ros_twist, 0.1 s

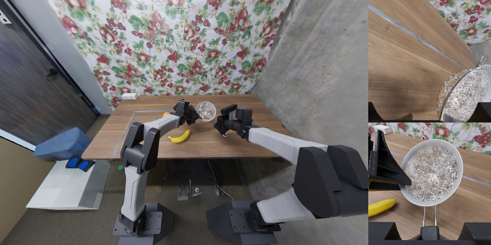R 445 -172 128, 76 44 -47, 50 -87 -1, 27. L 518 -53 121, 68 -51 -52, 5 -68 73, 50. Camera 5 41 634, 69 0 -73, -2 -100 -2

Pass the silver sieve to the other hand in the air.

right_twist: {linear: {x: 0.005, y: 0.002, z: 0.012}, angular: {x: 0.02, y: -0.05, z: -0.03}}
right_gripper: {position: 0.000}
left_twist: {linear: {x: 0.000, y: 0.000, z: 0.000}, angular: {x: 0.00, y: 0.00, z: 0.00}}
left_gripper: {position: 0.050}
